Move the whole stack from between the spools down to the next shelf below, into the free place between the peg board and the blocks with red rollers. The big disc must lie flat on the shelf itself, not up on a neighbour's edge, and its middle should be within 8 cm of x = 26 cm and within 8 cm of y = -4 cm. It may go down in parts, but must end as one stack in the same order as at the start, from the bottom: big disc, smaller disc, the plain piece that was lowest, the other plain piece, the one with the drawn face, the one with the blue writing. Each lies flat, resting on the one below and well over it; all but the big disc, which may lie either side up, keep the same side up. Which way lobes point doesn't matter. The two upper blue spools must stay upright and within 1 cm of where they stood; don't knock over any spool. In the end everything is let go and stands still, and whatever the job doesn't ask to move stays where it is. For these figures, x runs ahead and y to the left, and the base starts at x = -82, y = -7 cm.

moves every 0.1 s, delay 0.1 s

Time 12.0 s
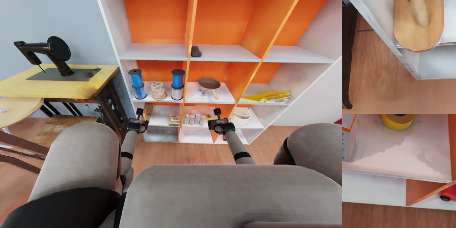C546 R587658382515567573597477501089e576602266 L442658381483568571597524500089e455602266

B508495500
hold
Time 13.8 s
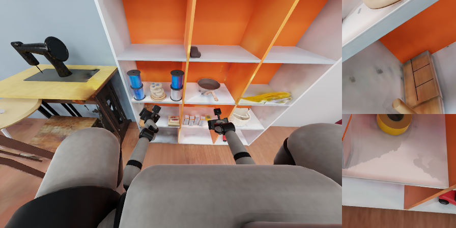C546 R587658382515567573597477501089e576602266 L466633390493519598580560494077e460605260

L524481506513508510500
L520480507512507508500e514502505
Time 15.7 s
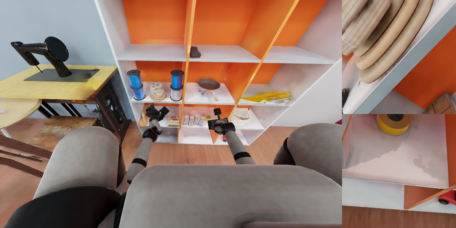C546 R587658382515567573597477501089e576602266 L477627393504502600561579496074e464605263

L498499510501499518500e509499508
L500501509500499516500
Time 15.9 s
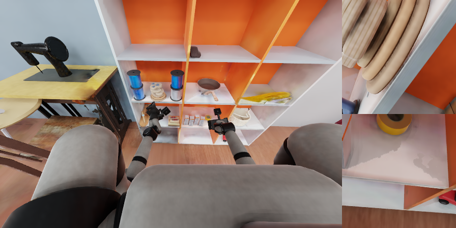C546 R587658382515567573597477501089e576602266 L477626395505501600551586497074e464605265

L500504508500500517500
L499499510501500518500
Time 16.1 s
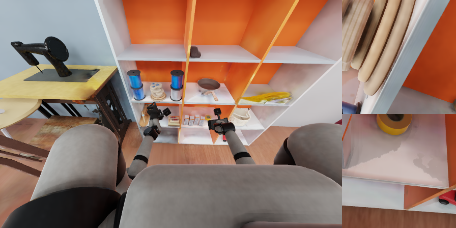C546 R587658382515567573597477501089e576602266 L476628396504502600541591496074e465605266

L499497510501500518500e503496511
L499499509501500518500e504497509
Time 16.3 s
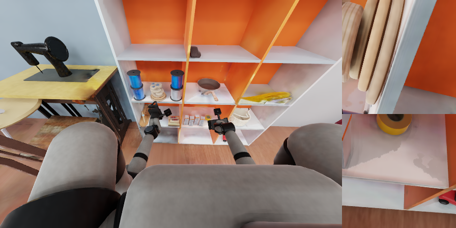C546 R587658382515567573597477501089e576602266 L477628398504503600526597496074e465603269

L499501509501499517500
L498501509501499518500
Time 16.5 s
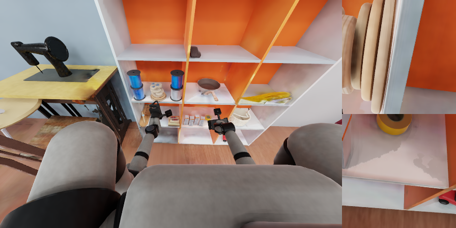C546 R587658382515567573597477501089e576602266 L477629399504503600513599496074e465603271

L500497512501500511500
L501496514501500504500
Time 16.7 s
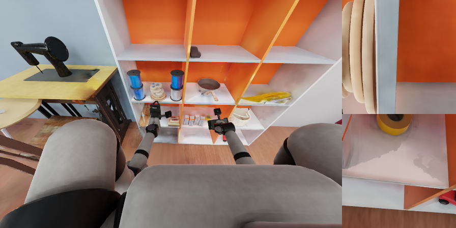C546 R587658382515567573597477501089e576602266 L476630401503504600504600496074e465602273

L499496515
L501495515
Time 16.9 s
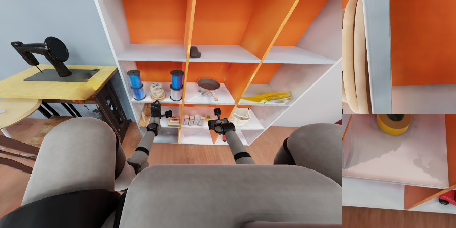C546 R587658382515567573597477501089e576602266 L477631403504505600500600495074e465600275

L498497512e512493515
L499500509e512494513
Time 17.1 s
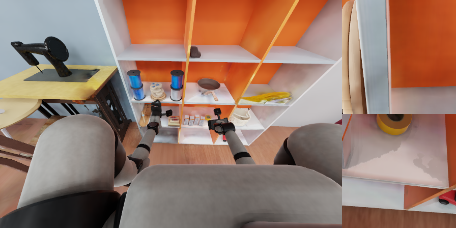C546 R587658382515567573597477501089e576602266 L477631406503505600500600495074e467598279

L502504505
L502504503
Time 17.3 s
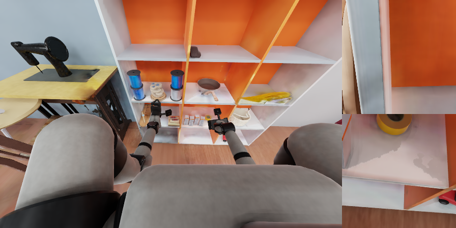C546 R587658382515567573597477501089e576602266 L477632407503504600500600496074e469597282

L499504502
L498508501
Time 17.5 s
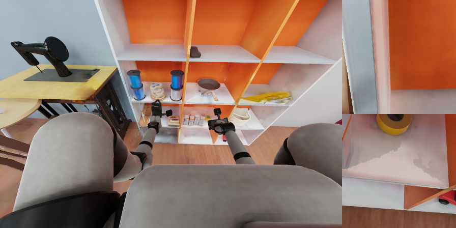C546 R587658382515567573597477501089e576602266 L478633407503503600500600497074e470596283

L498512499
L499513498
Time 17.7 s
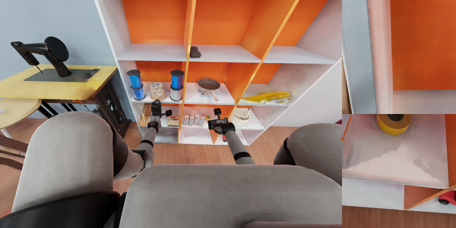C546 R587657382515567573597477501089e576602266 L477632408503502600499600498074e472596285

L498520495e506519495
L499526493e502523494
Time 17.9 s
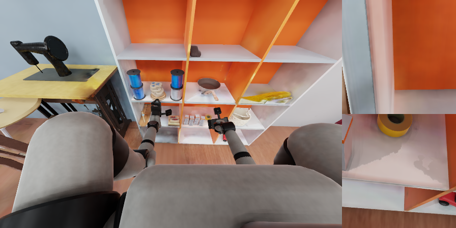C546 R587656383515567573597477501089e576602266 L477632409503501600499600499074e473595285

R499503500 L498526490
R501506498 L496525486496500500500
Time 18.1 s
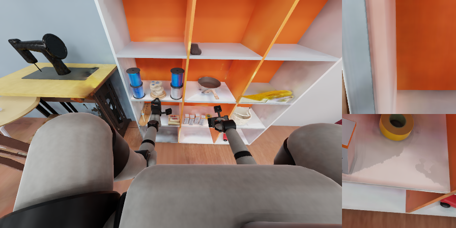C546 R586652383514566573597477501089e576602266 L477629409503498600500600502074e474596284

R500504498 L496525483495500500500
L496525483495500500500
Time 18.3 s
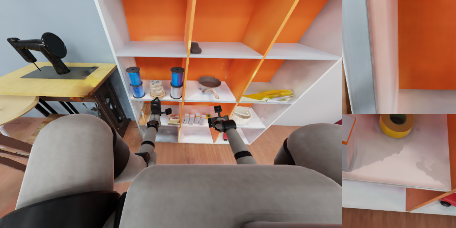C546 R586652383515567573597477501089e576602266 L476628408503497600499600503074e474597282

L497525483494500500500
L498525483494500500500
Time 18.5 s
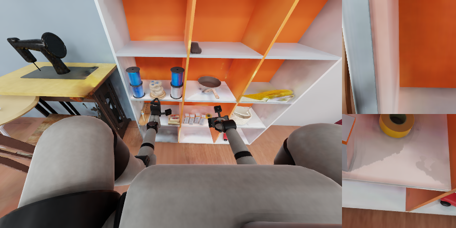C546 R586652383515567573597477501089e576602266 L476628406503496600499600504075e474599280

L498515487496500500500
L499506491497500500500
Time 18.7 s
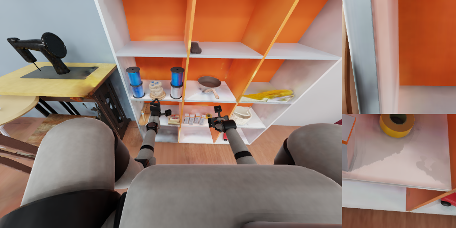C546 R586652383514567573597478501089e576602266 L476628405503497600499600503075e473600278

L500498495498500500485
L500490498498500500485
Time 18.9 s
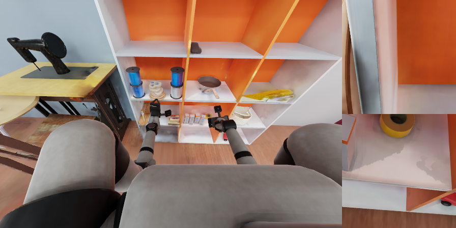C546 R586652383514567573597478501089e576602266 L476627403503498600499600502071e473602275

L501488500498500500477
L501488500499500499485
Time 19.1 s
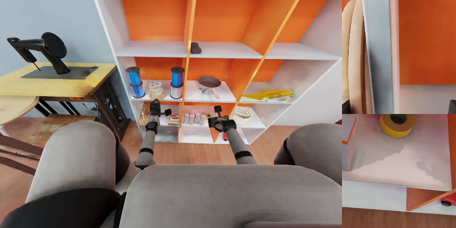C546 R586652383514567573597478501089e576602266 L476625403504500600499600500055e473603274

L500489500500499499479
L500491500501500500487
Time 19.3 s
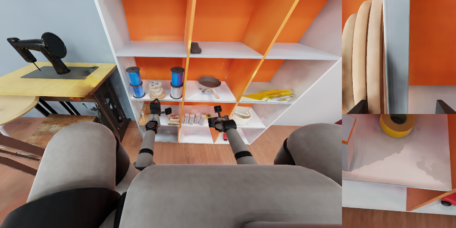C546 R586652383514567573597478501089e576602266 L477622403504500600500600500040e473603272

L500494500500500500485
L499496500500500500493
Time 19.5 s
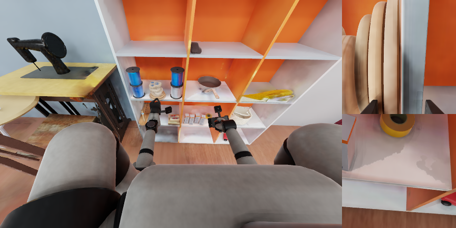C546 R586652383514567573597478501089e576602266 L477621404504500600500600500027e473603272

L500497500
Le504502498
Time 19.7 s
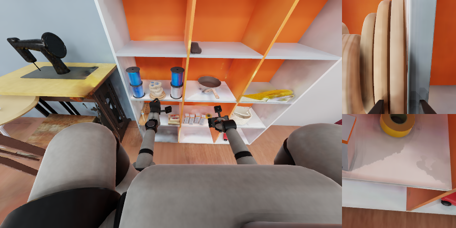C546 R586652383514567573597478501089e576602266 L477620404503500600499600500022e473603272

Le504502498
hold
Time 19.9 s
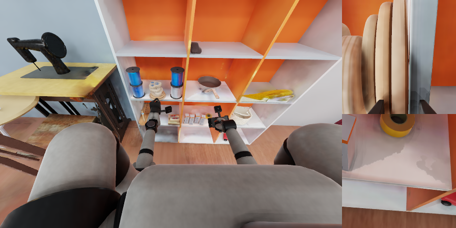C546 R586652383514567573597478501089e576602266 L477620403504499600500600501022e473604272

L498500500
L498500500
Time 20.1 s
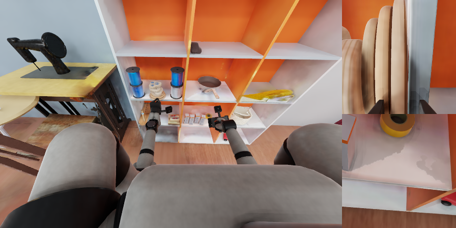C546 R586652383514567573597478501089e576602266 L477620403504499600500600501022e474604271

hold
hold
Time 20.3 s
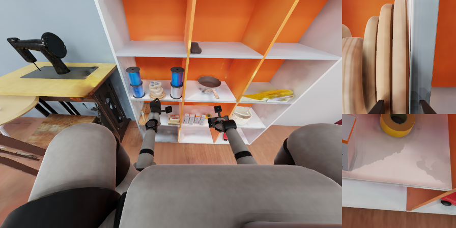C546 R586652383514567573597478501089e576602266 L477619403504499600500600501022e474604271

hold
L499500500500500500492
L500499500500500500492
L500500500500500500481
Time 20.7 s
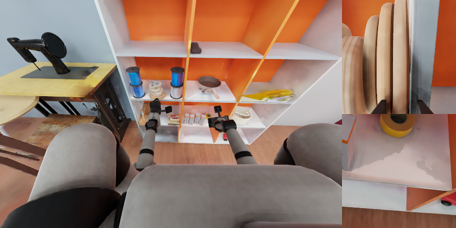C546 R586652383514567573597478501089e576602266 L477619403504499600500600501019e474604271

L500501500500500500486
L500501500500500500492
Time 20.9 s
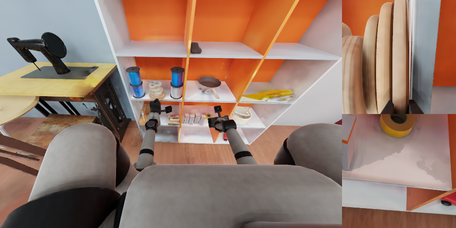C546 R586652383514567573597478501089e576602266 L477619403504500600500600500009e474604271

L500501500500500500492
L500500500500500500492
L500496500
L500492500
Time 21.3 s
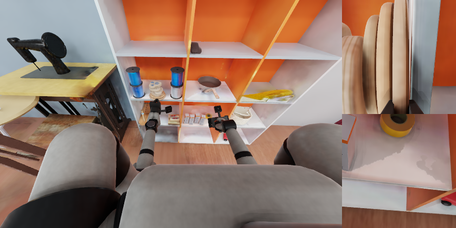C546 R586652383514567573597478501089e576602266 L477619403504500600500600500009e474604271

L500487499
L500483498
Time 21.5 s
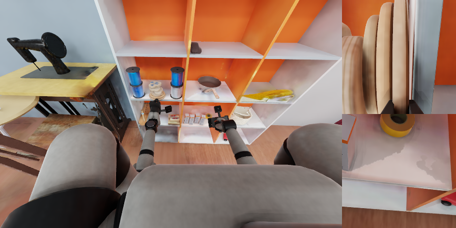C546 R586652383514567573597478501089e576602266 L477619403503502600500600498009e474604270

L499483497
L500481498
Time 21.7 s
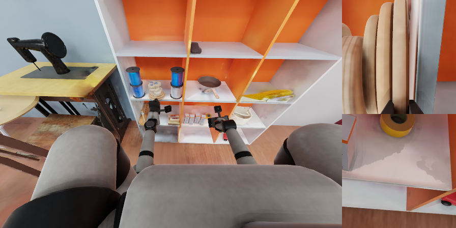C546 R586652383514567573597478501089e576602266 L476618402503503600500600497009e474605269

L502485499
L504490501
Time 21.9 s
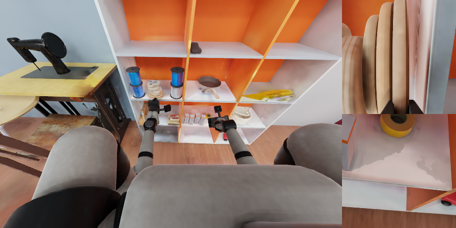C546 R586652383514567573597478501089e576602266 L475616401502503600500600497009e474605267

L504493501
L504493501
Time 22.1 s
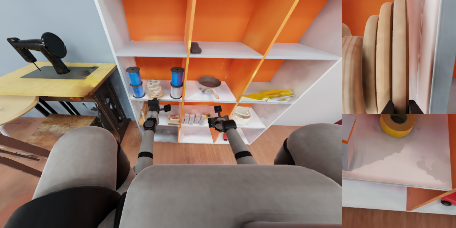C546 R586652383514567573597478501089e576602266 L475615401502503600500600497009e474605267

L504493501
L504492502
L504492502
L503492502
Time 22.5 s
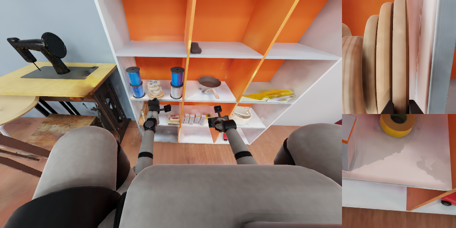C546 R586652383514567573597478501089e576602266 L475616401502503600500600497009e474605267

L502492502
L502492502
L501493502
L501492502
L501492502
L501492502
L501492502
L501493502
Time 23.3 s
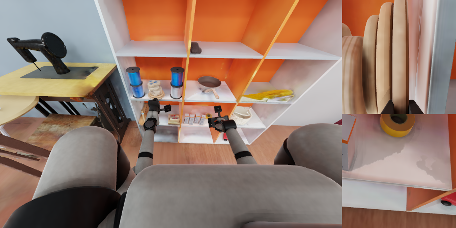C546 R586652383514567573597478501089e576602266 L475615401503503600500600497009e474605267

L502494501
L501497501
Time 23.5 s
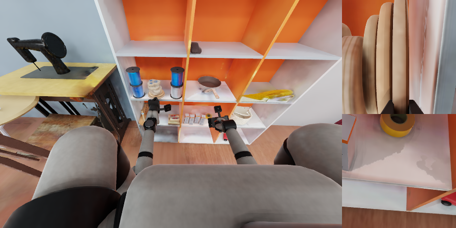C546 R586652383514567573597478501089e576602266 L475614401503502600500600498009e474605267

L501498500
hold
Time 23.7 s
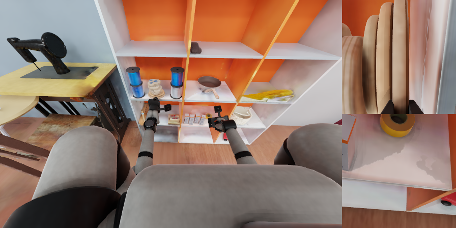C546 R586652383514567573597478501089e576602266 L476614401503501600500600499009e474605267

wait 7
L499501493
L499501485
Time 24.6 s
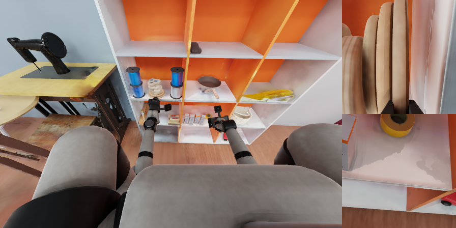C546 R586652383514567573597478501089e576602266 L476613401503501600500600499009e474606267

L498505473
L498511465
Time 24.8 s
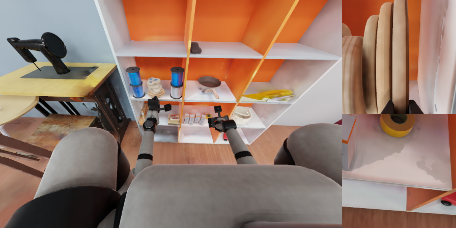C546 R586652383514567573597478501089e576602266 L476611398503498600500600502009e474607263

L499511472
L499513471497500500492
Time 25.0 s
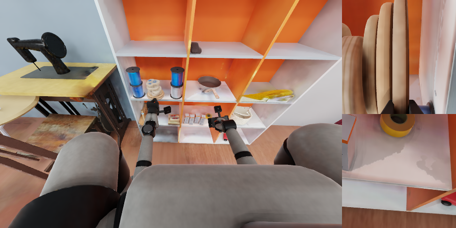C546 R586652383514567573597478501089e576602266 L475611391503498600499600502009e473609257

L499508467
L499506470
